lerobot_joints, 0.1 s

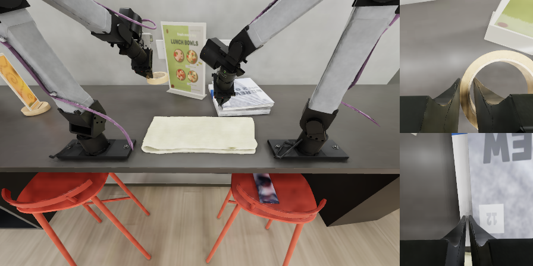R joints 56 92 50 -22 29 48, 236 -76 43, 62 5 -78, 4 -100 -4, 4. L joints -15 79 47 -8 -6 -6, 364 236 111, 76 -10 -64, -12 -99 1, 16. Camera -328 2 343, 77 1 -64, 1 -100 0
{"right_j1.pos": 56.4, "right_j2.pos": 91.6, "right_j3.pos": 49.8, "right_j4.pos": -21.6, "right_j5.pos": 29.2, "right_j6.pos": 47.9, "right_grip.pos": 4, "left_j1.pos": -15.2, "left_j2.pos": 79.2, "left_j3.pos": 46.9, "left_j4.pos": -7.9, "left_j5.pos": -6.2, "left_j6.pos": -5.7, "left_grip.pos": 18}

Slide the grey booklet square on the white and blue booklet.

{"right_j1.pos": 59.1, "right_j2.pos": 92.8, "right_j3.pos": 55.7, "right_j4.pos": -25.4, "right_j5.pos": 27.6, "right_j6.pos": 51.1, "right_grip.pos": 6, "left_j1.pos": -15.2, "left_j2.pos": 79.2, "left_j3.pos": 46.9, "left_j4.pos": -7.9, "left_j5.pos": -6.2, "left_j6.pos": -5.7, "left_grip.pos": 0}
